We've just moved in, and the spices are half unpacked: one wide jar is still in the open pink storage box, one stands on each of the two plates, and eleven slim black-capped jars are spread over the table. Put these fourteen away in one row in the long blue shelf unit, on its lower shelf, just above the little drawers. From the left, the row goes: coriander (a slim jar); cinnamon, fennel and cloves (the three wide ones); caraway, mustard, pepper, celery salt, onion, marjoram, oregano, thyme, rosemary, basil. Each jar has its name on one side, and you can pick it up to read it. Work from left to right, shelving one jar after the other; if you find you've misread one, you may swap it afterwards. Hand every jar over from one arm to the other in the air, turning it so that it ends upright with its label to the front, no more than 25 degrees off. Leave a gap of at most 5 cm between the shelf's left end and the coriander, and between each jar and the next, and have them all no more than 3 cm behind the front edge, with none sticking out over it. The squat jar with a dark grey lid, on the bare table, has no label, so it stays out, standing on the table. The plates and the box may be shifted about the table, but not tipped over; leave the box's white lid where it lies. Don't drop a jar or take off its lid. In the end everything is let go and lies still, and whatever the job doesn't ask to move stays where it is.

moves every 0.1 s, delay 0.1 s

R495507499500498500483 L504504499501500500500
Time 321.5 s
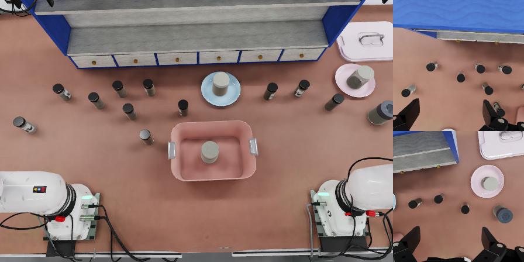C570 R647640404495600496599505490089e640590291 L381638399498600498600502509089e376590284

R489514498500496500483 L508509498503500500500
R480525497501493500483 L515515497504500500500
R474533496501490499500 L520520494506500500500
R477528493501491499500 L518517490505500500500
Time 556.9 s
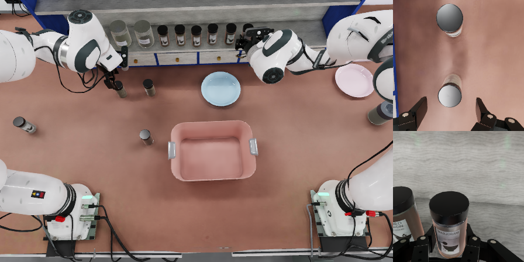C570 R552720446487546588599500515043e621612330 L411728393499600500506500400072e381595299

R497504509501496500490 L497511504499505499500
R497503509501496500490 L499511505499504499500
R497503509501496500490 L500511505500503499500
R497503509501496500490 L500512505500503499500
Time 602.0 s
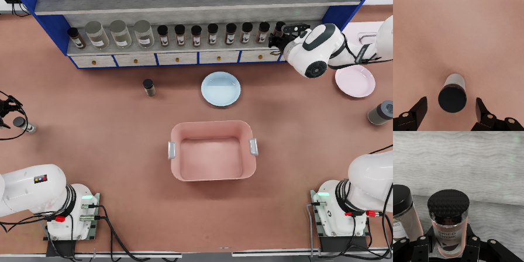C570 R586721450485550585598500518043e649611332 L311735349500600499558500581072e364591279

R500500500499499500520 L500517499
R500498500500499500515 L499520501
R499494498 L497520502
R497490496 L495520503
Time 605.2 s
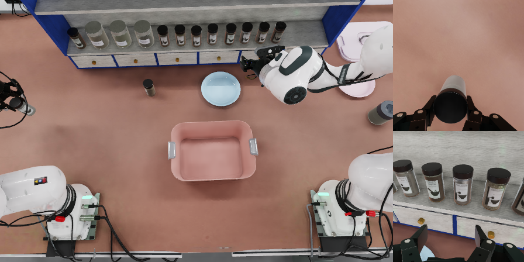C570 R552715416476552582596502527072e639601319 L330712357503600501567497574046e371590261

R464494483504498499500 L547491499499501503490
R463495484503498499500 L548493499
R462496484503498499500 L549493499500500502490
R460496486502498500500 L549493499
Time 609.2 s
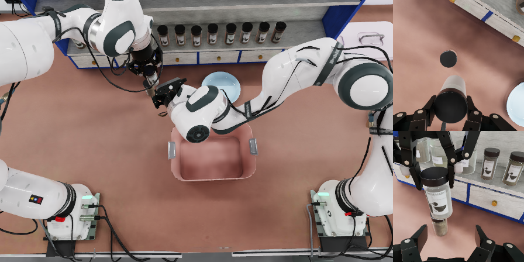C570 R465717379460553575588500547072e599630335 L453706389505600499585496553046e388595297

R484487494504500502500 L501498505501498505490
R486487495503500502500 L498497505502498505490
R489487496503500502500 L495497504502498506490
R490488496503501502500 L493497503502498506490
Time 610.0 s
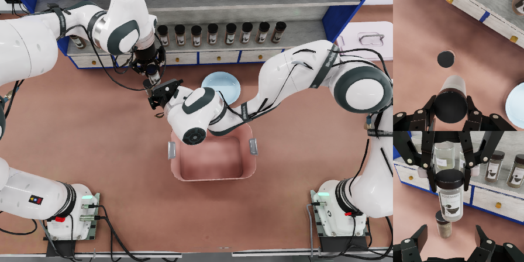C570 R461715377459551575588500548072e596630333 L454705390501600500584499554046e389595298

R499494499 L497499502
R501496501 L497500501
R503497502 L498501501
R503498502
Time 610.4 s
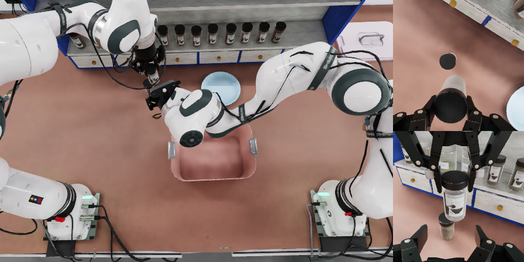C570 R460714377459550576588499547072e595630332 L454705390500600500584500555046e389595298

R503497500
R502497499
R502497499
R502498499
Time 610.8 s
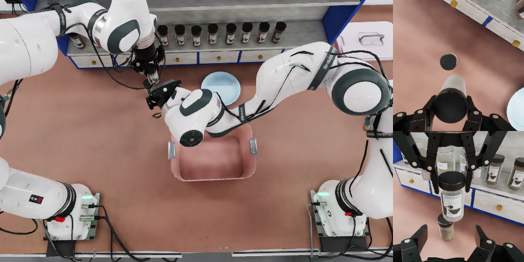C570 R460714378460550577589500546072e595630332 L453705390500600500583500555046e389595298

R502499499
R502500498
R502501498
R502501498
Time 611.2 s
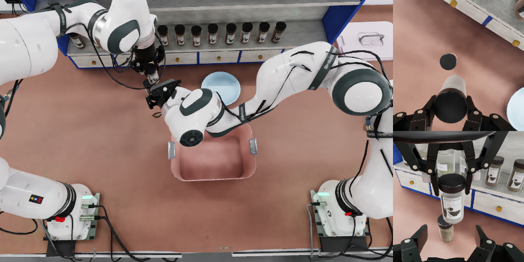C570 R460713378460550577589500546072e595630332 L454705390500600500583500555046e389595298

R502501499
hold
hold
hold
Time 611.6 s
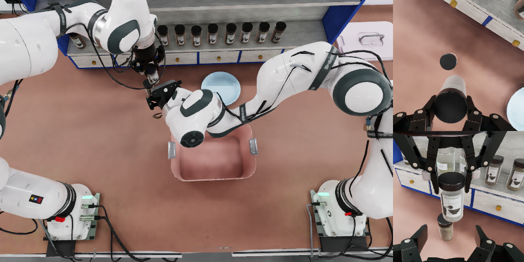C570 R461713377460550577588500547072e595629332 L454705390500600500583500555046e389595298

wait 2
R495501509
R490501517
R485502526
R479503532
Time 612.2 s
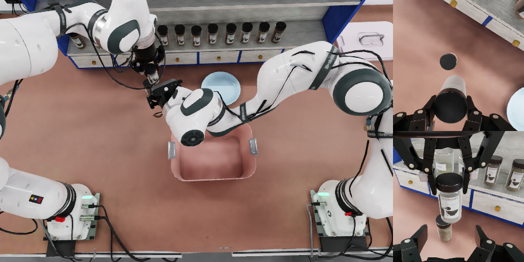C570 R461713380460549577589500546072e595630332 L454705390500600500583500555046e389595298

R476505532499498499500
R473510529499498498500
R474513524499498498500
R475516520499498498500
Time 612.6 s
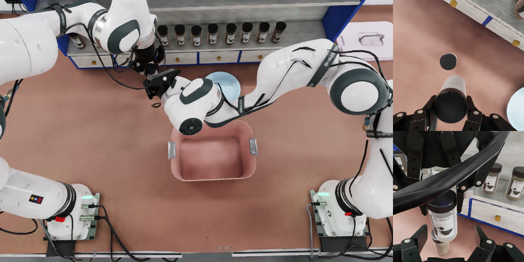C570 R459711388459549577589501546072e595632333 L454705390500600500583500555046e389595298

R477516516
R479514513
R482512510
R484511507
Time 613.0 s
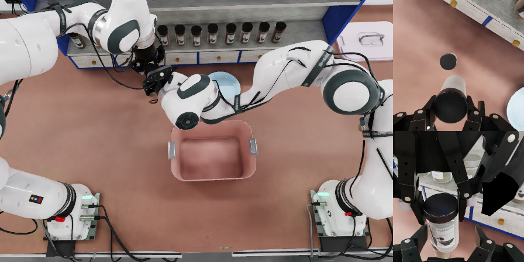C570 R456712391459550577589502546072e593635334 L454705390500600500583500555046e389595298

R486511505
R487511505
R489511506
R492509507
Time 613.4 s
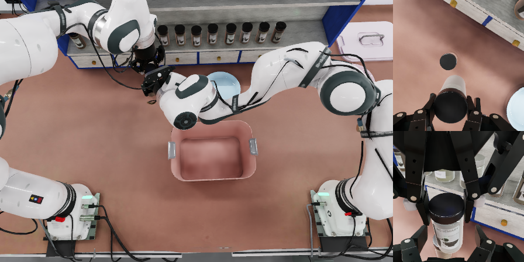C570 R454714390458550576588500548072e592638334 L454705390500600500583500555046e389595298

R496505508
R499500506
R500496503500501500460
R501495500500501500460
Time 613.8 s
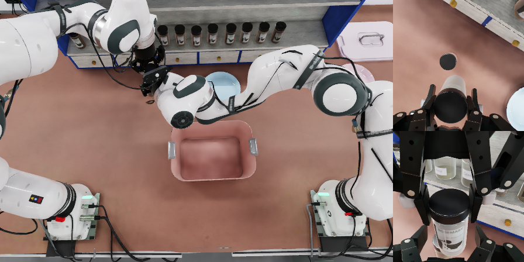C570 R452716393459550576588500548072e590641335 L454705390500600500583500555046e389595298

R501495498500500500460
R502497497500500500460
R502498497500500500460
R502498497500500500460
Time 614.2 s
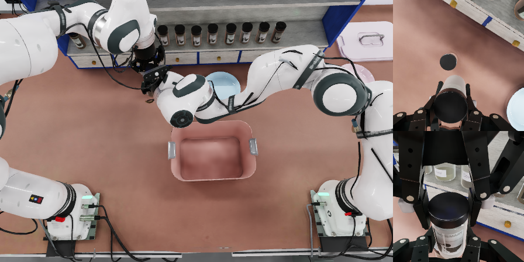C570 R452715393459550576588500547044e590641335 L453705390500600500584500555046e389595298

R502498497500500500460
R502498497
R502498497
R502498497
R502498497
R502498497 L500500499500501499517
R502498497 L500500499500501500517
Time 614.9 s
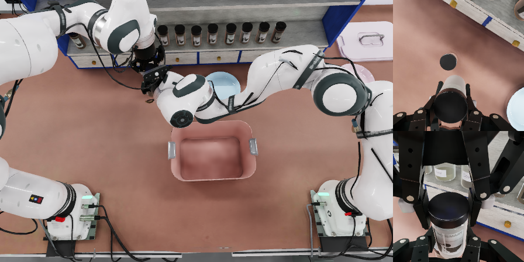C570 R452715393459550576588500547044e590641335 L453705390500600500584500555046e389595298

R502499497 L500500499500500500517
R502499498 L500500499500500500512
R505500504
R505501506
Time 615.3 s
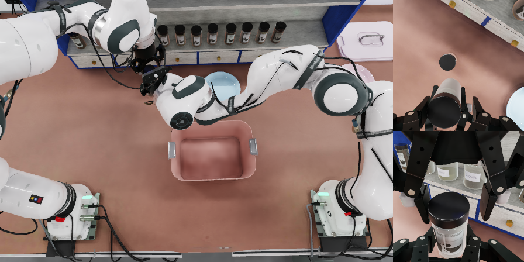C570 R451714391458550576588500548044e590641335 L454705390500600500584500554062e389595298

R504502506
R503502505
R502502503
hold
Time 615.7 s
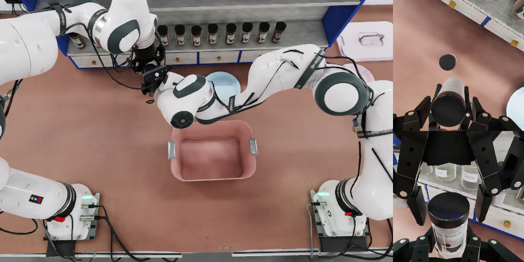C570 R453715392459550576588499548044e591640335 L454705390500600500584500554062e389595298

hold
L499496499
L499490499
L499484499
L499478498
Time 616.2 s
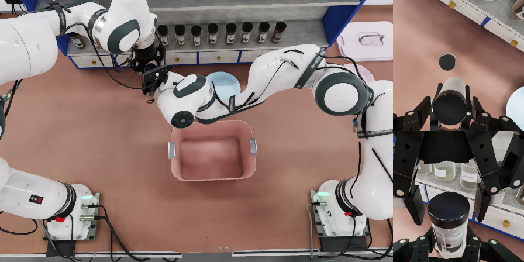C570 R453715393459550576588499548044e591640335 L454704390500600501584499554062e389595298

R507500501499501500490 L499475498499502500500
R515500503 L499473499498505500500
R530500507499502500490 L499482500498509499510
R542500509499503500490 L500492500498512499510
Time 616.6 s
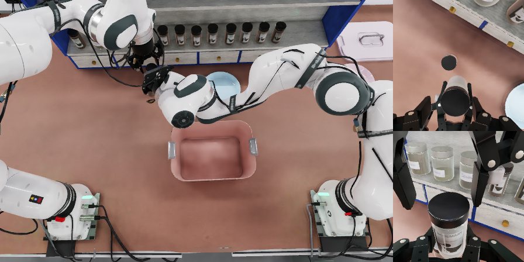C570 R455715393460550577589500546044e593639335 L453697390499600502586500551063e388594295

R539499508 L500499500497510499509
R542498507500502500490 L500503500497510499500
R543497505500502500490e525470497 L500506500497510499500
R545497505500503500490e525469495 L500508500497510499500
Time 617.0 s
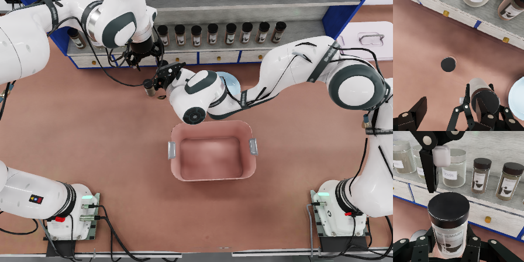C570 R467716398463551578590500543044e599633337 L452697391499600503591500540072e388594295

R547496506 L500510500497511499500
R549494506500503500490 L500512501497511499500
R548494506500503500490 L500513502497511499500
R547494506 L500513503498511499500
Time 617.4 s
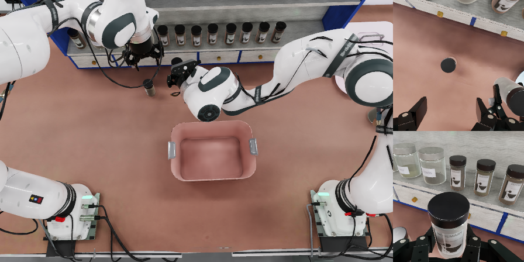C570 R482716402466551579592500539044e607625336 L451698390499600502596501530072e388594295

R546493505501502500490 L500513504498511498500
R544493504501502500490 L500513505498511498500
R543491504501502500490 L500513505499511498500
R542490504501502501490 L500513505499511498500
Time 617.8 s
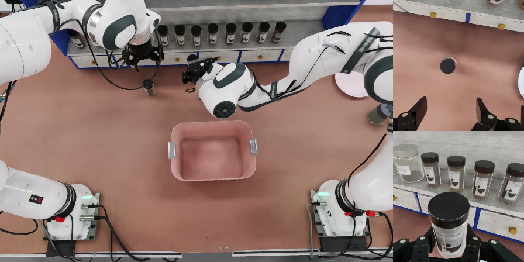C570 R495717405470552580594500535044e613619334 L451700390499600501598501520072e388594296

R540489504 L500513505499511499500
R540489505502501501490 L499514505499511499500
R539488505 L499514506499512499500
R536487505503500501490 L499514507499511499500
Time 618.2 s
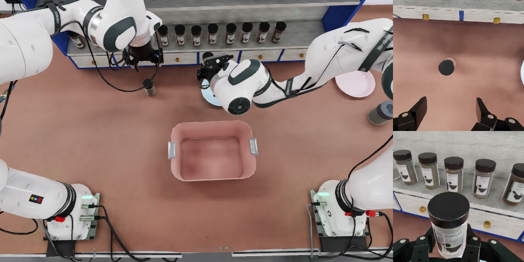C570 R513717409475553581595500530044e621613331 L451703390499600501600501506072e388595297

R536487505503500501490 L498514507499511499500
R535486505503500501490 L498513507499512499500
R533486505503499502490 L498513507500512499500
R533486506503499502490 L498513507500512499500
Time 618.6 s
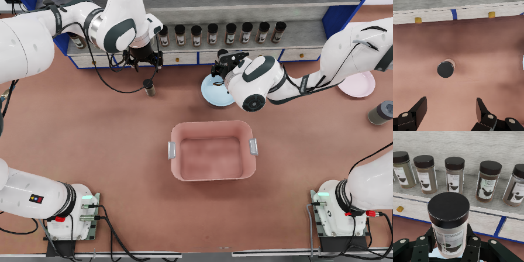C570 R527717412478553582597500526044e626608327 L450705391500600500600500495072e388595298

R534486506504499501490e510482477 L498513507500511499500
R533486506504499501490e508483477 L498513506500511500500
R533486506504499501490 L498514507500512500500
R533485507503499501490 L498514507500512500500
